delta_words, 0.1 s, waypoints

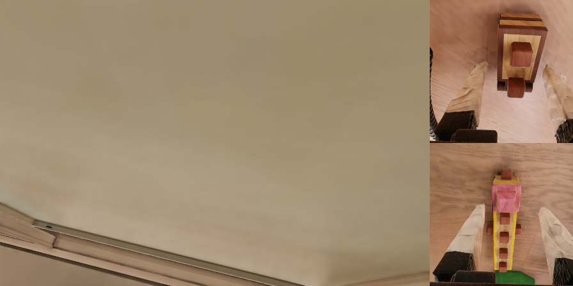R -207 867 319, -17 99 1, 6 0 100, 49. L 694 925 400, 0 100 0, -50 0 87, 48. Camera 952, 0 89 46, 100 0 0

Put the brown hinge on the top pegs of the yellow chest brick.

R right 0 tipaway 0 open 1 L down 6 away 2 tipleft 1 close 3
